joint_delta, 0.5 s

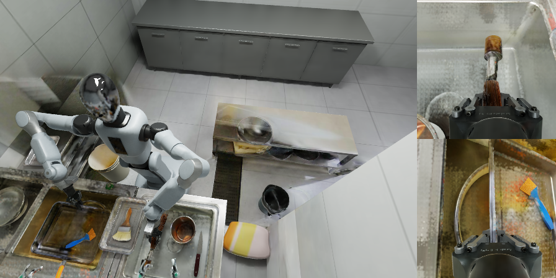R joints -155 -1 90 127 9 -22 -28, 384 -268 -46, 47 29 -83, 87 -1 49, 13. L joints 132 39 -60 -110 -137 6 -32, 514 244 -71, 47 -7 -88, -5 -100 5, 33. Camera 583 585 1266, -54 -8 -84, -14 99 0

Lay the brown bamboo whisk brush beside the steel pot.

R482447488452527503503487 L619540485568527437535467
